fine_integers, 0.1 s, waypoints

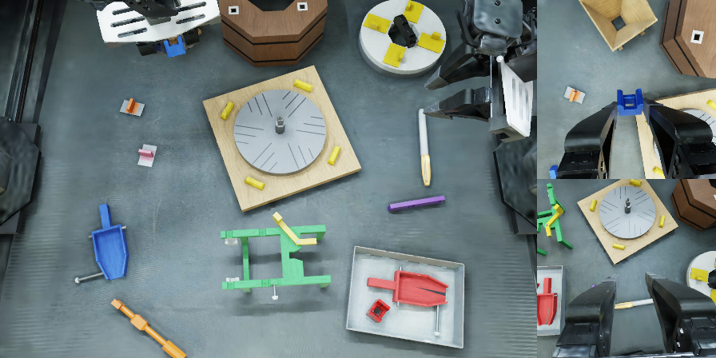R 40 -210 207, 10 64 -76, 99 -15 0, 29. L 164 136 138, 32 2 -95, 24 -97 6, 27. Camera -247 -8 722, 33 1 -94, 0 -100 0
4020,-20995,20696,-19602,-16857,-7311,2940,16427,13576,13780,30579,3847,5120,2667

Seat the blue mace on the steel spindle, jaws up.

4221,-20598,21070,-19687,-16727,-7422,2988,13442,8567,13780,30023,3026,8765,72
